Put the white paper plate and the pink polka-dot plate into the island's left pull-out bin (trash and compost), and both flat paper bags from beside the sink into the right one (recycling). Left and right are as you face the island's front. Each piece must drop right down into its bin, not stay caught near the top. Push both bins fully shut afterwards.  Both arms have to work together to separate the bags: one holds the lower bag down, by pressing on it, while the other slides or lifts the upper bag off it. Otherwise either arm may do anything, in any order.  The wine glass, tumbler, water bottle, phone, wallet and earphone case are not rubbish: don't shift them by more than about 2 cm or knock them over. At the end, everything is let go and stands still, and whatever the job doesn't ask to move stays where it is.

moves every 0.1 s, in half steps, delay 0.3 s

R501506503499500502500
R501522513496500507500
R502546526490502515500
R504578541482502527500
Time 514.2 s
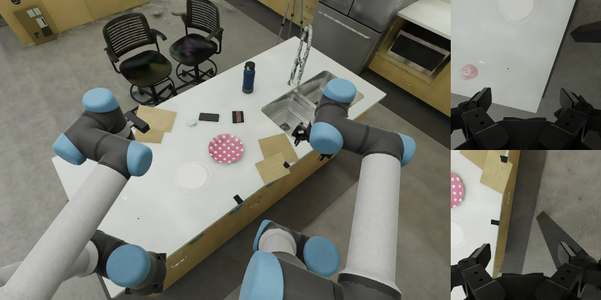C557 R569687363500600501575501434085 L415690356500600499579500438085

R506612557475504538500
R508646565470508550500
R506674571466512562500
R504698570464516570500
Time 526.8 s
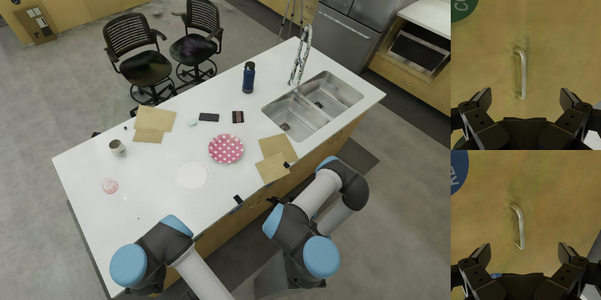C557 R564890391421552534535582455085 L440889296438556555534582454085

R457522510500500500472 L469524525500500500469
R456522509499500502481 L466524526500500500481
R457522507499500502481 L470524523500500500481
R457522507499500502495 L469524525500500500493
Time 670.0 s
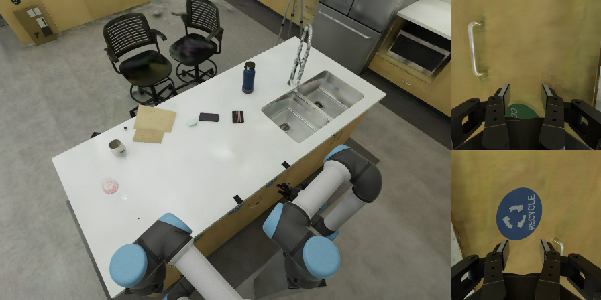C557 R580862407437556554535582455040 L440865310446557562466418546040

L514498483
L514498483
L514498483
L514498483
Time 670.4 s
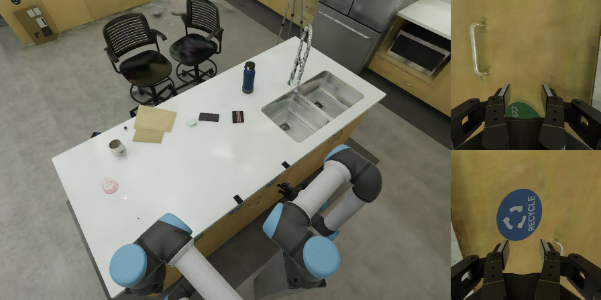C557 R580862407437556554535582455040 L441864309446557562466418546040

L513500484
R497502498 L513500484
L513500484
L513500484
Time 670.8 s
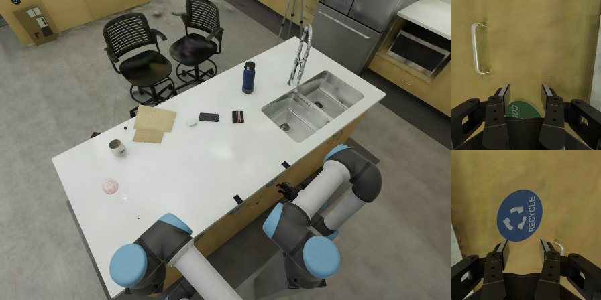C557 R580862408438556554535582455040 L442863308446557562466418546040

L514498483
L514498483
L513500484
L512500486
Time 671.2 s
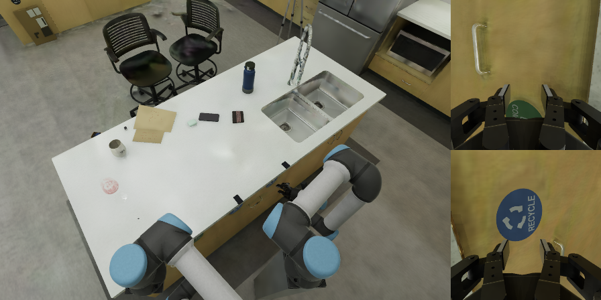C557 R580862408437556554535582455040 L442863308446557562466418546040

L509502487
L509502487
L508504488
L508504488
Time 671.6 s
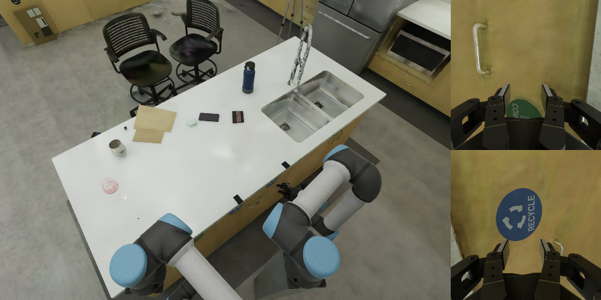C557 R580862407437556554535582455040 L443862307446557562466418546040

L507504493
L506504494
L505502496
L503502499
hold
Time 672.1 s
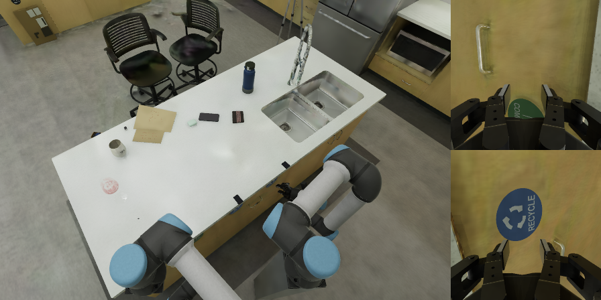C557 R580862407437556554535582455040 L443862306446557562466418546040

hold
hold
hold
hold
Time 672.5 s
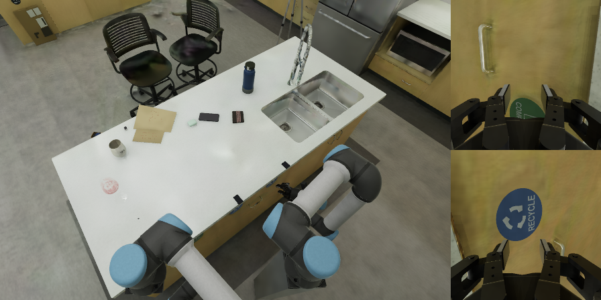C557 R580862407437556554535582455040 L444863305446558561466418546040

hold
hold
hold
hold
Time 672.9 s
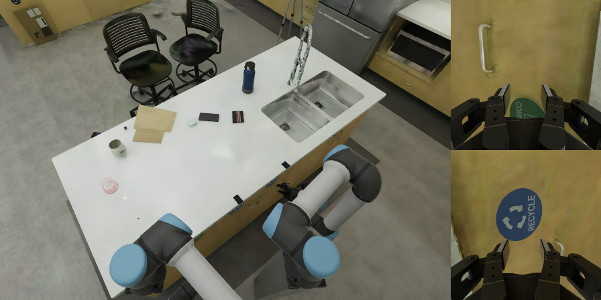C557 R580862407437556554535582455040 L444863306446558561465418546040

hold
hold
hold
hold
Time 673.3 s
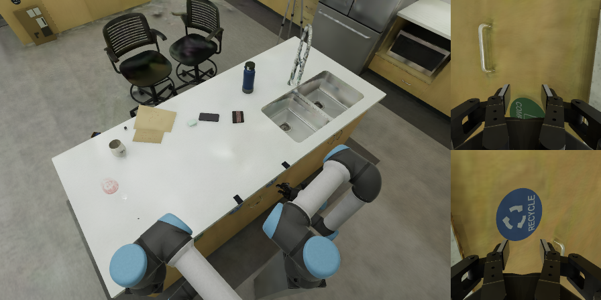C557 R580862407437556554535582455040 L444863306446558561466418547040

hold
hold
hold
hold
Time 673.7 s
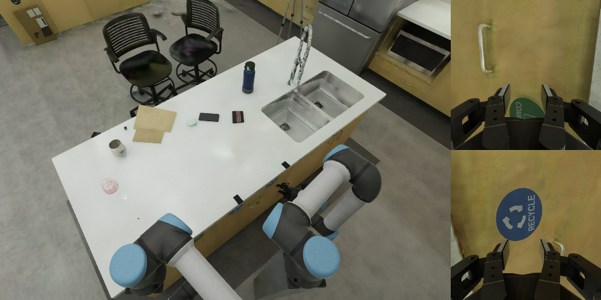C557 R580862407437556554535582455040 L444863306446558562466418547040

done
